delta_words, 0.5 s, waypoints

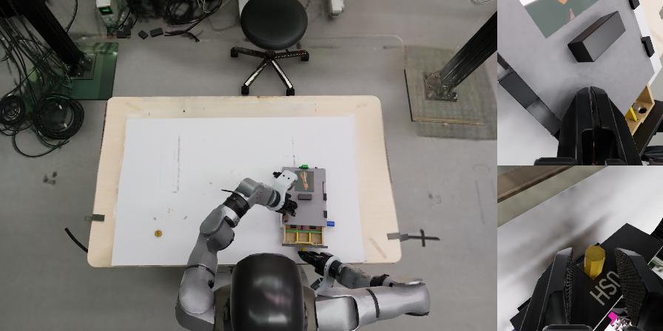R 179 1073 68, -65 64 41, -71 -71 -1, 30. L 151 1033 209, 65 76 -4, 63 -57 -53, 0. Camera 1115, 1 95 31, 100 -1 0

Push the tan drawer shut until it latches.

R left 2 up 2 away 5 tipaway 1 cw 1 open 1 L left 7 down 9 near 3 tipnear 1 tipleft 2
